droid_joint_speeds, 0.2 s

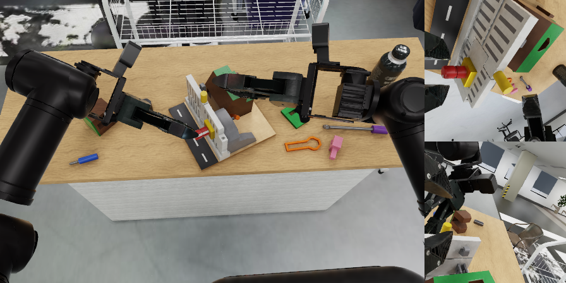R joints -36 -27 22 -88 -110 59 -14, 540 17 288, 35 90 -27, 36 -39 -85, 52. L joints -55 33 -45 -73 38 71 -72, 487 84 184, -17 -84 -51, -65 -30 70, 33. Camera 136 55 827, 45 -2 -89, -5 -100 0

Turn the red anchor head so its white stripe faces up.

[-0.06, -0.25, 0.30, -0.70, 1.76, -0.16, 1.07, 0.51, 0.17, 0.43, 0.20, -0.72, 0.03, -0.12, 0.28, 0.64]
